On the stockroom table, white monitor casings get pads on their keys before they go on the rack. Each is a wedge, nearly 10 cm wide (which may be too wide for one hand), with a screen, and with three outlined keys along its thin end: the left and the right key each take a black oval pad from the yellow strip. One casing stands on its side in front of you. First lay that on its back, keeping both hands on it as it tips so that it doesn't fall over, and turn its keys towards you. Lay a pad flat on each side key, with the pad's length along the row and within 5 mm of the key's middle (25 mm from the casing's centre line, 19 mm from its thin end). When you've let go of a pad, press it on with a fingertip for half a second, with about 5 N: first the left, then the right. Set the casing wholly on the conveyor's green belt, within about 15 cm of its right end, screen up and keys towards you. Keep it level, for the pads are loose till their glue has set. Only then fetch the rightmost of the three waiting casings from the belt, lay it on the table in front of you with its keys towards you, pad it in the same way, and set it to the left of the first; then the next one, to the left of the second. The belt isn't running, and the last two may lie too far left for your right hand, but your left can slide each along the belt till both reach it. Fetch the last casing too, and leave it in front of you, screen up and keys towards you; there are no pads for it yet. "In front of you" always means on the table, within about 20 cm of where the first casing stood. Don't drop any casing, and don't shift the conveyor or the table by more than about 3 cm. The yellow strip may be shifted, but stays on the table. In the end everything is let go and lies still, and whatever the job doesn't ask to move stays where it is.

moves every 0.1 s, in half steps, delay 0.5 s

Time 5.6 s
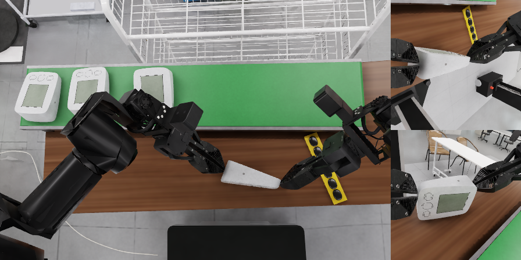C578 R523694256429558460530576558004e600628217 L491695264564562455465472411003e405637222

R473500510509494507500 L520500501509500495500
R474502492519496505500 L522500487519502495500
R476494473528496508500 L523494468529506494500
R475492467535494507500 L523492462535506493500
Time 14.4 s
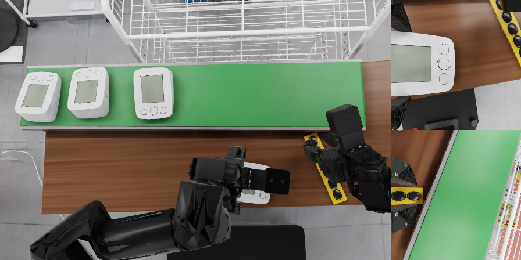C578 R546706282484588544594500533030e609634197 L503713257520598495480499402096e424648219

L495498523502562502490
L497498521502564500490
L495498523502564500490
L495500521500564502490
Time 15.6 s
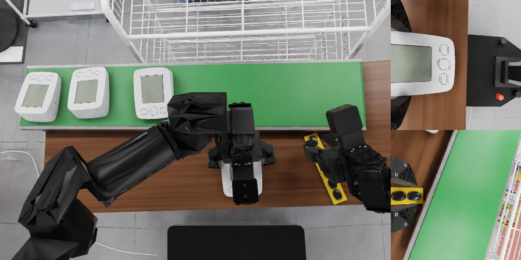C578 R546706282484588544594500533030e609634197 L502712265500598479400500499096e434627239

L502506498
L502504498500500500514
L502504498
L502502498
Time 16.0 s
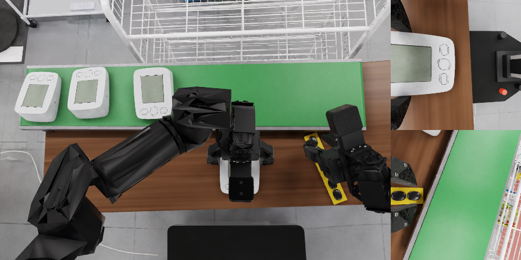C578 R546706282484588544594500533030e609634197 L501714267499598479400499504096e437626239

hold
hold
hold
hold
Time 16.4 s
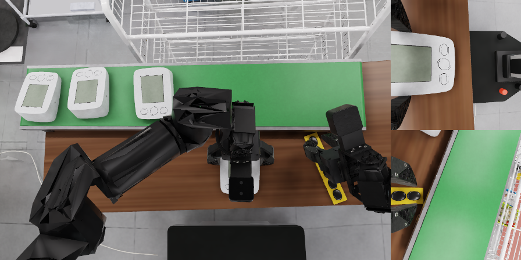C578 R546706282484588544594500533030e609634197 L501715267499598479400499504096e437626239

hold
R500518502 L502482502
R501536504 L500464502
R496538501 L498442510
R493528497 L496430517502496498500
R494514499500500502481 L469440511501476494500
R491506497500500502481 L441454499500460490500
R494502499500500502486 L421466488500452486500e356494459
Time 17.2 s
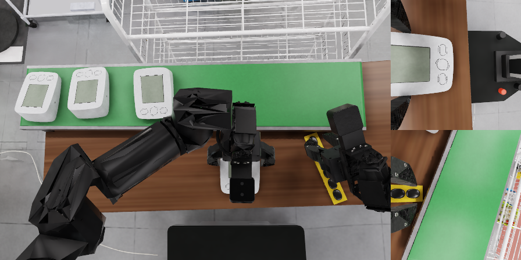C578 R547708283485588545594499533030e608634197 L501713266498598479400499504097e436626239

R494502499500498500494 L428468481500450484500e362490446
R487480494500494500500 L421470484498450486500
R480458491502490500500 L424472481498450484500
R450452479508470497500 L425474485500448486500
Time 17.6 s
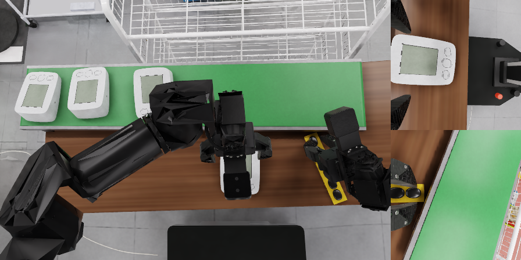C578 R547713283485588545594500533022e608635197 L497701268504598479400502491097e425623238

R426458465511452494507 L427474483500450486500
R405466450509444495500 L427476483498452486500
R408468451511444492500 L425480485498450486500
R406472452511444492500 L425482487500450488500
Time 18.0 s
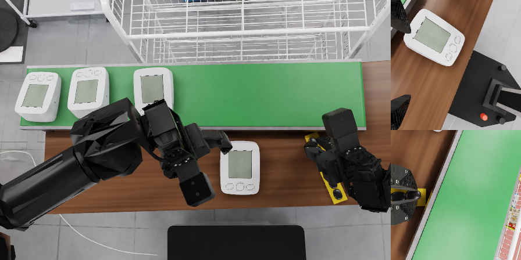C578 R545710281483588544593500536015e608635197 L478694266524596484415513450097e395621224

R401476448511444494500 L425484485498452488500
R403482450511444494500 L427484485498452488500
R403490448509442495500 L423486487498452488500
R405494448509442495500 L433488488499458490500
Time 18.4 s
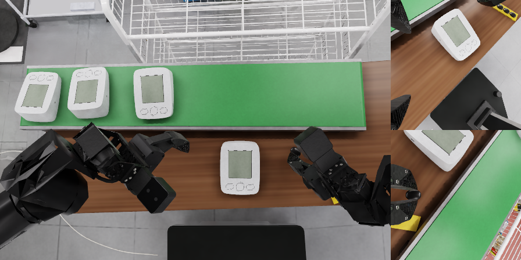C578 R532704273473587542577493563015e608633200 L465690263537593494438520425097e379616209

R407496445511442494500 L438490491499462492500
R421506457509452495500 L460492492499476494500
R436518467507462495500 L473498494500486498500
R468524489504482497500 L491500495500494498500
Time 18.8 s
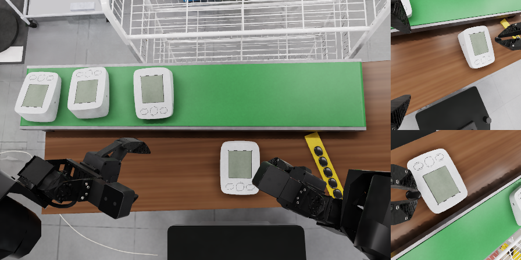C578 R513701263462586535545484588015e605631208 L449687261546589509472524407097e368606191

R490526500 L497500496
R501514504
R497504496
R495500497
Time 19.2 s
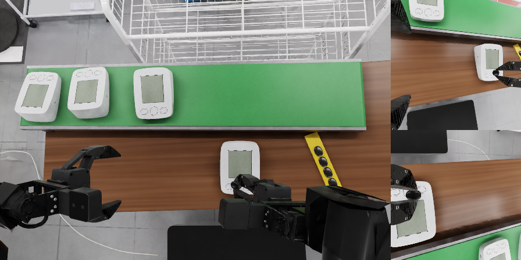C578 R496702254455585526510476597015e599629217 L438685260547586520495525403097e365596181

R495500497
R495498497
hold
hold
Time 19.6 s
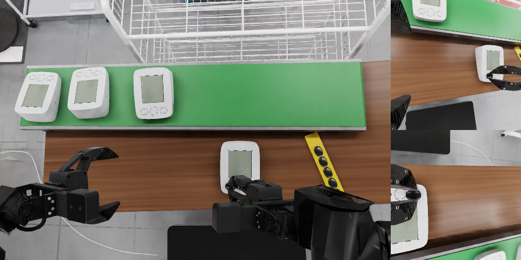C578 R494706254454586525506475597015e597629220 L438685260547586520497525403097e364595180

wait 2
R498504500500496500500
R498510500
R503512504
R503510504
R503506504
R502504502
hold
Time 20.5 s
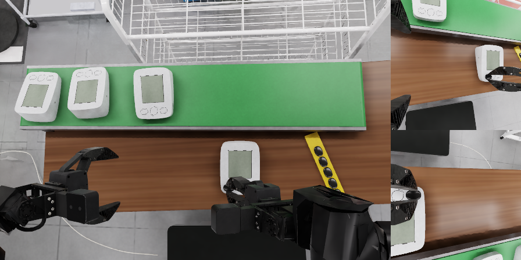C578 R493706253453585523504476597015e597629220 L438685259547586520497524403097e364595180

hold
R502500502500500500521
R502500502500500500521
R502490500500500500516
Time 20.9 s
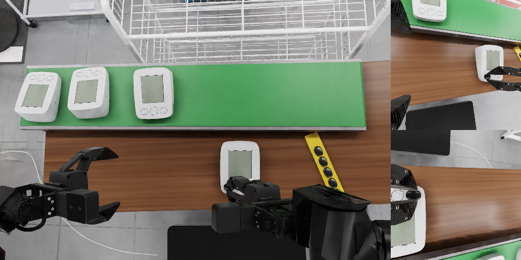C578 R493707253453585523503475597015e597629220 L438685259547586520497524403097e364595180

R502478498500500500506
R497488480
R495504466
R497516470
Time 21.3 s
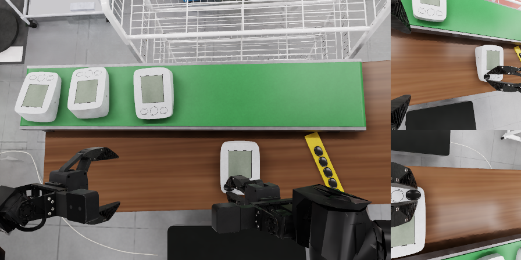C578 R493707253453585523503476597024e597629220 L438685259547586520497524403097e364595180

R498518488
R500514502
R502514500
R502508498
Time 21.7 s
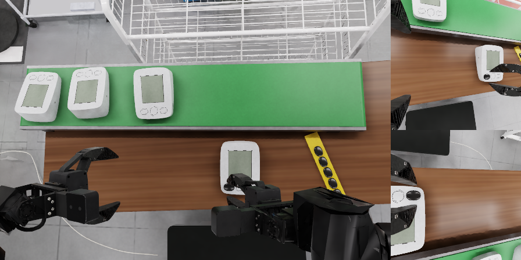C578 R493705251453585524504475597034e597628220 L438685259547586520497524403097e364595180

R502504498
R504504497
R504504497
R504504497
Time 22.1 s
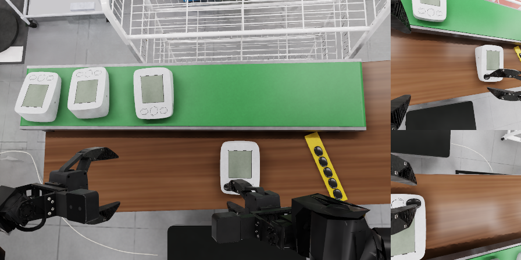C578 R493709249453585523503475597034e597630218 L438685259547586520497524403097e364595180

R504504497
R504504497
R502504498
R502502498
R502502498
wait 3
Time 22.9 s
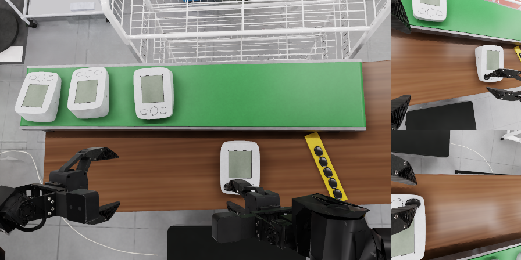C578 R493709249453585523503475597035e598630218 L438685259547586520497524403097e364595180

hold
R502504500
R502506500
R502506500
R502504500
R502504500
R502504500
R502504500
R502504500
R502504500
R502504500
R502504500
R502504500
R502504500
R502504500
R502504500
R501482496
R500458490
R518452509499514508500
R535458531497528519500
R565478541491542522500
R572484548491548524500
R581492553491550522500
R583494552491550520500
R585496554492550513495
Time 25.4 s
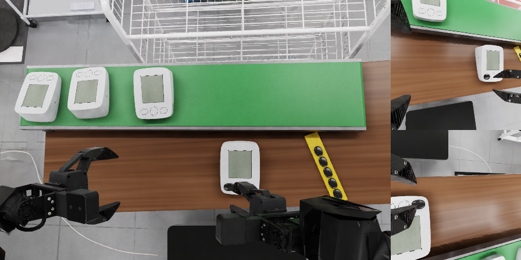C578 R497704248453585523510479597036e601629215 L438685259547586520497524403097e364595180

R583498552491548507495e520488461
R578500551490546501500e510498474
R578502551491546497500
R578504551491546493500
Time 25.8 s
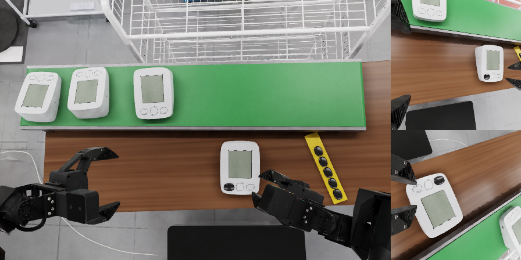C578 R512702256449580533545492589036e613624201 L438685259547586520497524403097e364595180

R577504551491546491500
R564502549493540493500
R556500546495534495500
R538496537499524496500
